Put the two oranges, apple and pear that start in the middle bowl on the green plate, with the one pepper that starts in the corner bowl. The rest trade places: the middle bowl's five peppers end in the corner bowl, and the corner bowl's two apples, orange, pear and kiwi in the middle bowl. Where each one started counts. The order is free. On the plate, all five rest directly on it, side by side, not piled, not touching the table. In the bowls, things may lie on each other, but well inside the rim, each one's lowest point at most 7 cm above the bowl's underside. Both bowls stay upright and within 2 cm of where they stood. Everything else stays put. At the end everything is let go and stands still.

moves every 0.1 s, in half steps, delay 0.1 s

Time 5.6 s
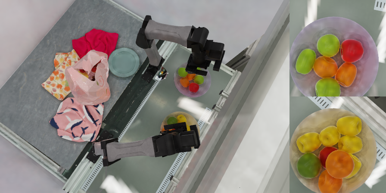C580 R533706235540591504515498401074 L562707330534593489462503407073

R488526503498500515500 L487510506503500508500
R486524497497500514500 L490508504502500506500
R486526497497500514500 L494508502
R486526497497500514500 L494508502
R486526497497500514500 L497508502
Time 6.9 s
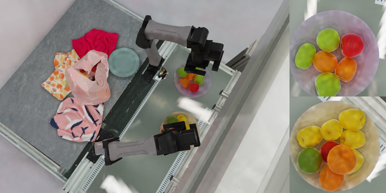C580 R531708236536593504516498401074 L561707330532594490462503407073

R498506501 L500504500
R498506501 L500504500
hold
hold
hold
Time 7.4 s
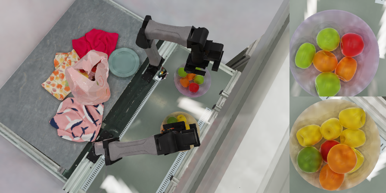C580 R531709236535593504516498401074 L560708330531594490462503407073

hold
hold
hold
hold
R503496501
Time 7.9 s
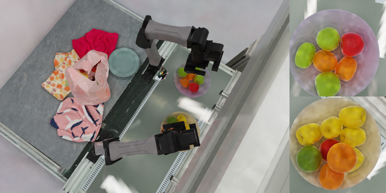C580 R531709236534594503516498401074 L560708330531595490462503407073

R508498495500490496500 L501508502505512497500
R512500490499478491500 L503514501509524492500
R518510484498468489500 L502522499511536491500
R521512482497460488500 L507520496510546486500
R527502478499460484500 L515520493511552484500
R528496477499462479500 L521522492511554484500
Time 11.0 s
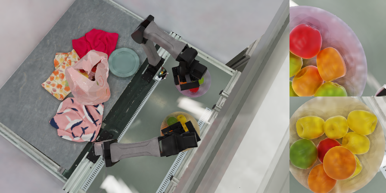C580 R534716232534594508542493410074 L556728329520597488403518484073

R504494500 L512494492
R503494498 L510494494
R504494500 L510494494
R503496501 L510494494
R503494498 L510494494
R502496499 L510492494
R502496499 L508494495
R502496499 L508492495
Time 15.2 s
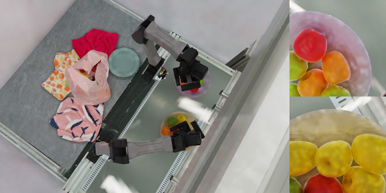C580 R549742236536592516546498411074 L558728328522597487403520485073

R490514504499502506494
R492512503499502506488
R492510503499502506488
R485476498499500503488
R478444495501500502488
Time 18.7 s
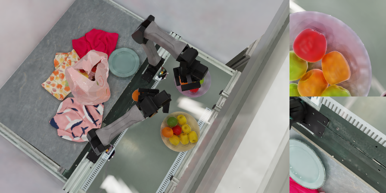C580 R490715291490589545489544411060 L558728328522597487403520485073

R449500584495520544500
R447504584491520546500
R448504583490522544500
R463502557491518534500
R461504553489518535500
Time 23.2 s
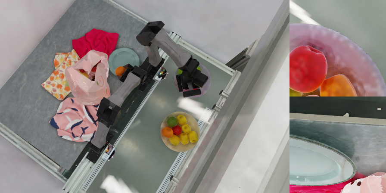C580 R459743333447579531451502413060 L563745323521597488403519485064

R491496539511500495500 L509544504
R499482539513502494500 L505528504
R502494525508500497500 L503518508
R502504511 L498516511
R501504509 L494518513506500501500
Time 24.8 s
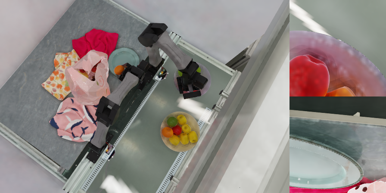C580 R458744336449579534452506413060 L565749321523596486403521484064

R499498503 L491516513506500501500
R499498503 L492516514507500503500
R499498503 L491514513506502501500
R499498503 L495510510
R499498503 L495510510
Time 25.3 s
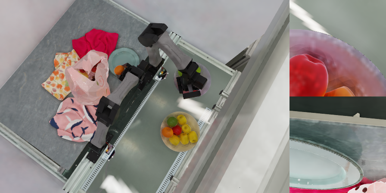C580 R458744336449579534452506413060 L565750322522597487403520485064

R499498503 L495510510
R499498503 L495510510
R499498503 L495510510
R499496503 L495510510
L495510510
L495506508
L499502506
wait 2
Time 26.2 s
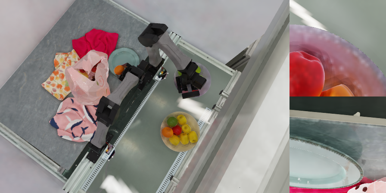C580 R458744336449579534452506413060 L564751323522597489403520486064

R500500500
hold
hold
hold
hold
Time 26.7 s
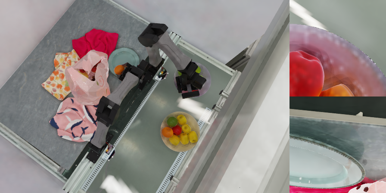C580 R458744337449579535452507413060 L564751323522597489403520486064

hold
R498502497
hold
hold
R498500497
R498502497
R498502497
R498502497
R498502497
R498502497
R498502497
R498500497
L499500498
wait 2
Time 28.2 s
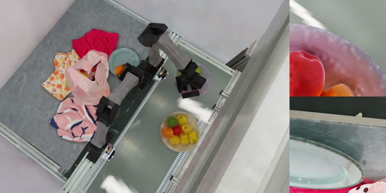C580 R458745336449579535452507413060 L564751323522597489403520486064

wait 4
R500508507492502503500
R498518515486506504500
R498518515486506504500
R496518509488504503500
R498516501488504503500
R502512499491504501500
R503510501491504501500
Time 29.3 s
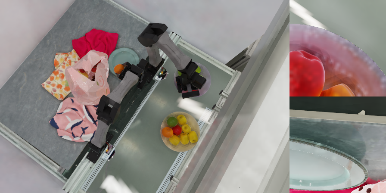C580 R457745338448579534450504413060 L564751323522597489403521486064

R503512501493502500500
R503512501493502500500
R503512501493502500500
R503512501493502500500
R503512501493502500500
R503512501493502500500
R503510501493502500500
R503508501494502499500
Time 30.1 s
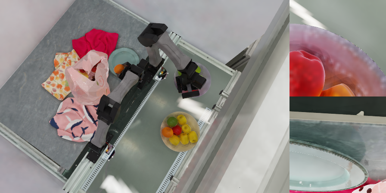C580 R457746339448579533450503414060 L564751323522597489403521486064

R502506499
R502504499
R502504499
R502504499
R502504499
R502504499
hold
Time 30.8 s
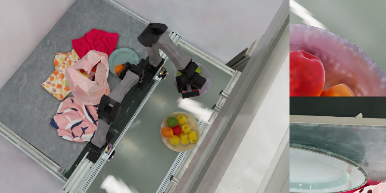C580 R458746339448579532449501414060 L564751323522597489403521486064

hold
R500500500
R500498500
hold
hold
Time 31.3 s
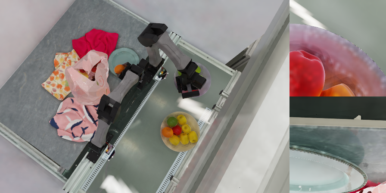C580 R458747338448580531449501414060 L564751323522597489403521486064

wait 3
R493518511502502503500 L500510496499498503500
R488532519 L498520494
R484544524500502504500 L498526494498498504500
R486546523 L498526494499498506500
R490542521 L499524491
R494532520504504502500 L500522488496500505500
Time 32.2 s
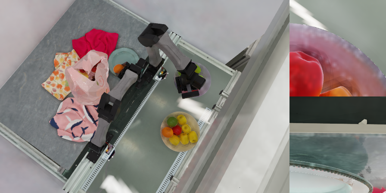C580 R455752341447580530449498414060 L564753323523597489403521485064

R497524521507504503500 L498520489
R496524517506504501500 L498518489
R495522510 L496516490
R499512506506500501500 L498508494499500503500
R504500502506500498500 L502500499
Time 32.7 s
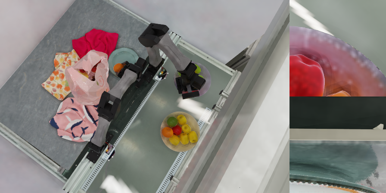C580 R455754344448579532447500415060 L565754322524596488404522484064

R504500500 L501500497
R504500500
R504500500 L498502494
R504500500 L498502494
R504500500 L498502494
R504500500 L498502494
R504500500 L498502494
R504494502 L498502494
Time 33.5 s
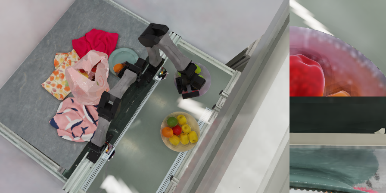C580 R455755343448579532447500415060 L565754322524596488404522484064

R502490503 L500502496
R501490502 L500500496
R501490502
R500490500 L500500496
R500490500
R500490500
R500490500
R500490500
R500488500
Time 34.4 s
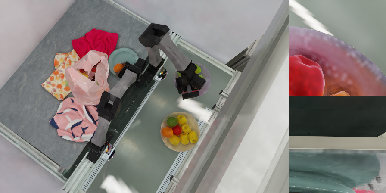C580 R455756344449579533447501415060 L565755322523597488404521484064

R500488500
R502488499
R500488500
R500488500
R500488500503500501514 L497498499500502500494
R502486499503500501514 L497498499500502500494
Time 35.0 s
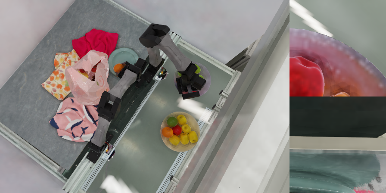C580 R455756344449579533447501415062 L565755322523597488403521484063

R505464482501498502510 L498496501500500500488
R510442463502498503500 L500494504502500499488
R517418442 L495466503499500498488
R527396426 L488438500496500498488
R541370419506500501500 L486408509498498494488
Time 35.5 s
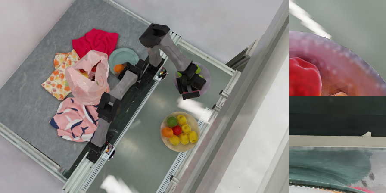C580 R457751339449580532447500415074 L565753321521597487403519484052

R550360414509498499500 L487390520502496489494
R546386409507496496500 L488398541506492491494
R542410409507494493500 L490414563511486495494
R537430413507494489500 L493428578515482498504
R522450427504492491500 L494446573515484498500
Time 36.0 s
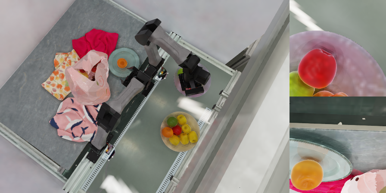C580 R468735326452580537446506416074 L565736323526595484405523480052

R523462436508494486500 L497454580514482496500
R529468441512494478500 L500460593516478495500
R537468443516494473500 L504458607516472495500
R537466462516496473500 L504464581515482493500
R543466459520496468500 L498466579516482495500
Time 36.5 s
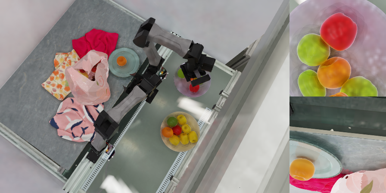C580 R473730315457581540448514416074 L567729337527596492409522465052

R543470449521494466500 L494468587517478496500
R547472437520494461500 L491466601517472496500
R557470429520496457500 L483466608518470495500
R556472424519494452500 L476466603519472497500
R551476423518494453500 L471466599519472497500
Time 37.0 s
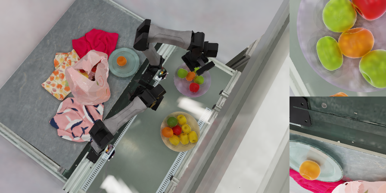C580 R481727304471582549452532418074 L566726352527596501417523449052

R548482420512492452500 L465466598519472500500
R547488418509492451500 L458468595519472500500
R545490414508492452500 L453468594518472503500
R543494411505492452500 L444470588518472503500
R540496410502492451500 L439470584518472505500
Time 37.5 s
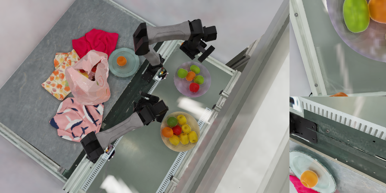C580 R489726288490583555462547420074 L561723369524597511431525432052

R539498412499492451500 L436472578518472505500
R539498412496492448500 L430472576519472507500
R540500410494492449500 L425472572517472508500
R540500413491492452500 L423472565517472508500
R544502413488492451500 L417472560516472511500
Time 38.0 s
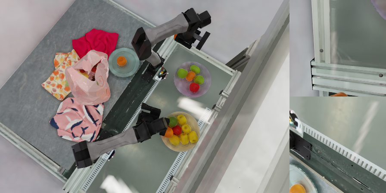C580 R496727269512583554478555420074 L549720384516597520450525417052

R546504412483492451500 L411474554516472511500
R543504418484492456500 L412474549515474512500
R546500416481494455500 L408474542515472512500
R551498416479494456500 L405474534513472513500
R547498418479496456500 L407474528511474514500
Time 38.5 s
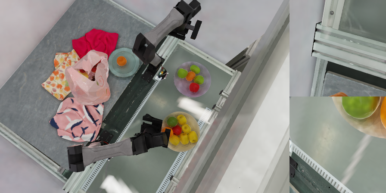C580 R502729256528583549491553416074 L536719392508597524467525409052

R551496416476496458500 L404474521510472515500
R549494412473496458500 L403474514510472515500
R550490414473496461500 L404474509510472515500
R543490416474498462500 L400472502508472516500
R538488419473498465500 L397472494506472517500
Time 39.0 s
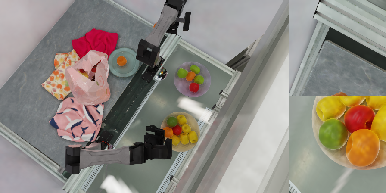C580 R511730240546580539501543410074 L520717396498597525488525404052

R532488427476498470500 L404474490505474518500
R522490456483498480500 L406482479502474518500
R513494480491496489500 L406488467498474520500
R502496496495496496500 L410492462496474519500
R501496497 L411494453494472520500
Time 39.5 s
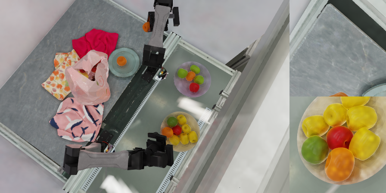C580 R516730232554578532506535406074 L503716395488597523509524403052

R501496497 L409496446491470520500
R500496496 L418498445490472518500
R500496496 L422500436487472517500
R501496497 L423502428486472516500
R501496497 L432502430488474515500
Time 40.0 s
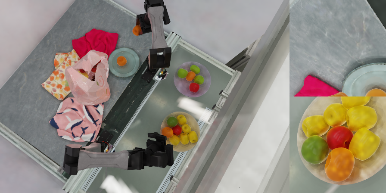C580 R516730232554578532506535406074 L488715388479596516531522408052

R501496497 L436502422486474516500
R500496496 L441504419485472514500
R500496496 L451504422484476512500
R501496497 L454504416483474511500
R501496497 L462504418483476511500
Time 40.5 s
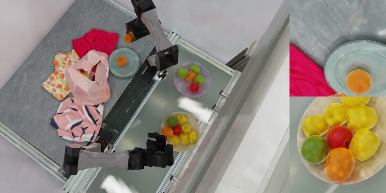C580 R516730232554578532507534406074 L477716376473596507551520416052

R501496497 L466504417482476509500
R501496497 L479502437485486510500
R501496497 L486502445485490507500
R501496497 L489504445485490507500
R501496497 L489504445485488507500
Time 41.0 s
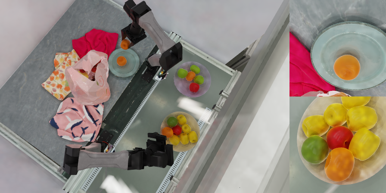C580 R516730232554578532507534406074 L472716367472596499563518424052

R501496497 L491504449485490507500
R501496497 L493502455487492506500
R501496497 L495502458487494506500
R499496498 L495500473490498506500
R500496500 L495500484492500505500
